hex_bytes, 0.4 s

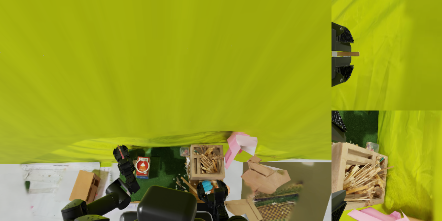R 252 1396 216, -11 57 82, 99 0 13, 82. L -247 1379 387, -40 34 85, 90 -1 43, 9. Camera 1600, 1 91 41, 100 -1 0

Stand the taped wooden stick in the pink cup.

80080080080080080000061C8058A37FC8037FBF4C
